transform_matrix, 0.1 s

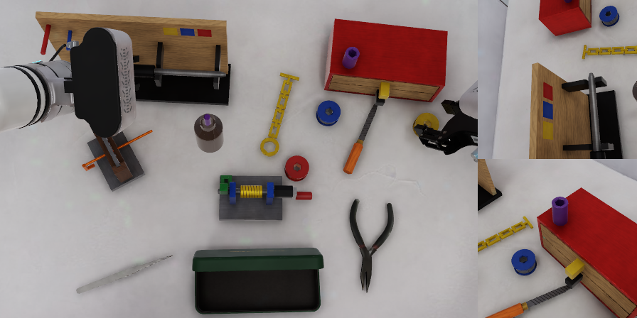R 463 -218 52, 37 38 -85, 71 -70 0, 45. L 471 182 129, 48 -30 -83, -87 -2 -50, 28. Camera 157 26 916, 26 2 -96, 7 -100 0
right matrix: 0.597 0.712 0.370 0.463 0.602 -0.702 0.380 -0.218 0.530 -0.004 -0.848 0.052; gripper: 0.045
left matrix: -0.133 -0.868 0.478 0.471 -0.954 -0.018 -0.299 0.182 0.268 -0.496 -0.826 0.129; gripper: 0.028

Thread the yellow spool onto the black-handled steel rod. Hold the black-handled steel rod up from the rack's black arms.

right matrix: 0.598 0.712 0.369 0.463 0.602 -0.703 0.380 -0.218 0.530 -0.005 -0.848 0.052; gripper: 0.044
left matrix: -0.133 -0.869 0.477 0.471 -0.954 -0.019 -0.300 0.182 0.269 -0.495 -0.826 0.129; gripper: 0.027
